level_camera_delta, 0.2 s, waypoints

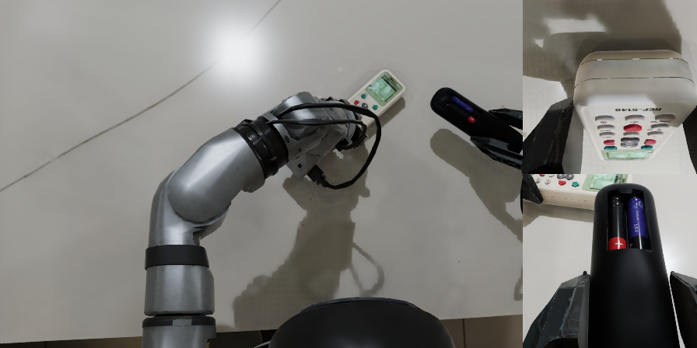R 315 659 218, -70 49 53, 60 0 80, 42. L 130 713 245, 37 87 33, -65 -1 76, 50. Camera 733, 0 97 23, 100 0 0

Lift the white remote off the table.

R500500500500500500458 L500498500499500500459
